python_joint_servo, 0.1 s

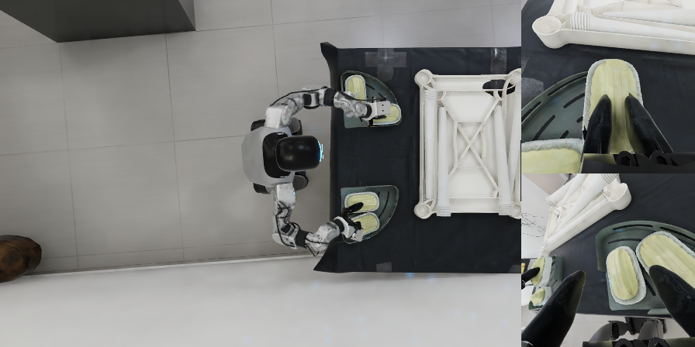R joints -7 -45 -42 -19 111 67 -34, 275 -247 123, 78 25 -57, -12 -84 -54, 77. L joints -53 29 -4 2 -67 63 41, 410 129 90, 75 -8 -66, -4 -100 8, 13. Camera -5 -26 1987, -4 -2 -100, 99 -9 -4
right.servo_j([-0.127, -0.780, -0.731, -0.340, 1.941, 1.168, -0.586])
right.gripper.move(0.077)
left.servo_j([-0.930, 0.508, -0.069, 0.036, -1.173, 1.091, 0.710])
left.gripper.move(0.013)

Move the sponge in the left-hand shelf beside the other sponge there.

right.servo_j([-0.127, -0.780, -0.730, -0.340, 1.941, 1.166, -0.585])
right.gripper.move(0.078)
left.servo_j([-0.937, 0.520, -0.063, 0.040, -1.171, 1.084, 0.706])
left.gripper.move(0.000)
